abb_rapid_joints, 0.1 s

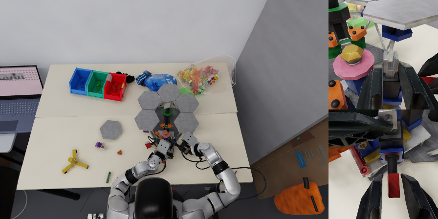R joints -49 -72 35 -5 62 47 37, 311 -123 93, 32 64 -69, 81 -57 -15, 21. L joints -45 15 -39 -19 -49 43 34, 336 -74 127, 81 -54 -24, -55 -83 0, 16. Camera -16 -21 1102, 47 -2 -88, -1 -100 1
T_ROB_R: MoveAbsJ [-48.9,-71.6,34.5,-4.7,61.6,47.5,37.0], vmax, fine, tool0;
T_ROB_R: g_MoveTo 21.3;
T_ROB_L: MoveAbsJ [-45.3,15.1,-38.7,-19.2,-49.0,43.4,34.5], vmax, fine, tool0;
T_ROB_L: g_MoveTo 15.8;

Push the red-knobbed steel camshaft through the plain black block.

T_ROB_R: MoveAbsJ [-48.8,-74.2,34.0,-5.0,62.3,47.7,39.2], vmax, fine, tool0;
T_ROB_R: g_MoveTo 20.4;
T_ROB_L: MoveAbsJ [-44.8,15.5,-39.4,-18.4,-48.4,43.0,33.8], vmax, fine, tool0;
T_ROB_L: g_MoveTo 0.0;
